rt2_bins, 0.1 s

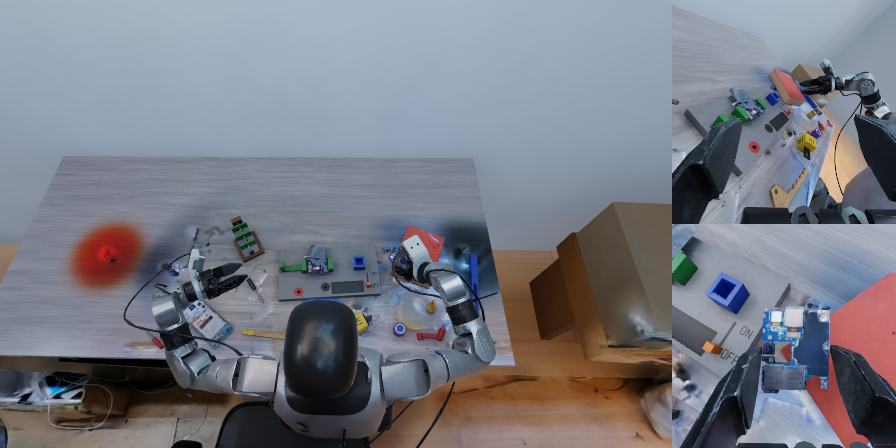R 324 -185 92, 54 42 -73, 55 -83 -7, 49. L 249 228 200, 46 -88 -11, -64 -42 65, 82. Camera -99 -28 1049, 50 3 -87, 2 -100 -2

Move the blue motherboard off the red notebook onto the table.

0 124 139 133 139 114 143 237 129 108 127 109 140 114 0
